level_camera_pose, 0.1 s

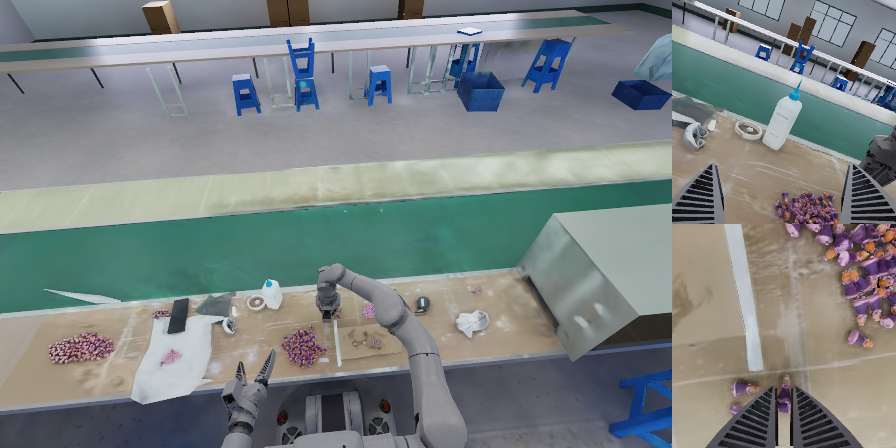R -74 1261 661, -3 99 14, -100 -3 2, 13. L -313 1081 400, -5 35 93, 92 -34 18, 119. Camera 1291, -2 72 70, 100 3 0
R481815415497599514400497502013 L422770350495535593592466518119

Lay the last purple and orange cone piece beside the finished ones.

R481817415497599513400497502000 L422770350495535593592466518120
